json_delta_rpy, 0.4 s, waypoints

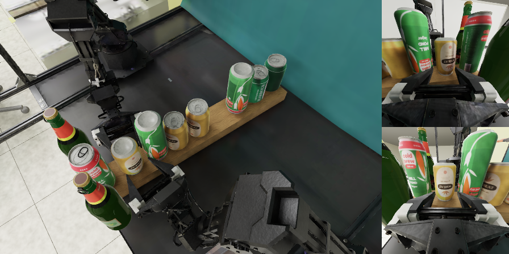R -189 7 74, -5 99 9, 100 5 0, 64. L -183 83 75, -21 -97 8, -98 21 -1, 63. Camera -245 -313 699, 32 45 -83, 79 -62 -3

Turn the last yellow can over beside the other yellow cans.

{"right": {"position": {"x": -6.0, "y": 12.7, "z": -0.8}, "rotation": {"roll": -0.1, "pitch": -0.1, "yaw": 1.4}}, "left": {"position": {"x": -9.0, "y": -15.9, "z": 0.6}, "rotation": {"roll": 0.0, "pitch": 0.0, "yaw": -1.5}, "grip": 1.00}}
